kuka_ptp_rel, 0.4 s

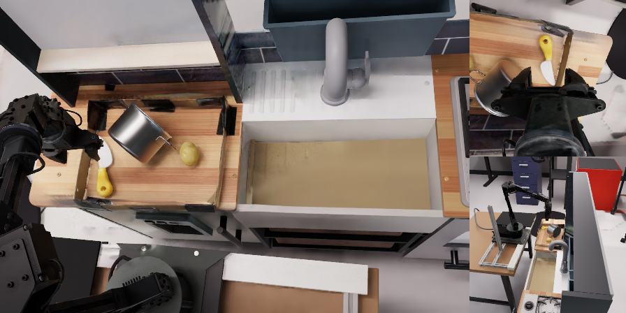R joints 30 -8 37 11 57 12, 204 143 114, 1 14 -99, -21 97 14, 45. Camera 10 -251 700, 31 23 -92, 11 -97 -20

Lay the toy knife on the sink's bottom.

PTP_REL {A1 0.51, A2 3.73, A3 1.41, A4 1.10, A5 -2.72, A6 1.66}
GRIP(44.2)
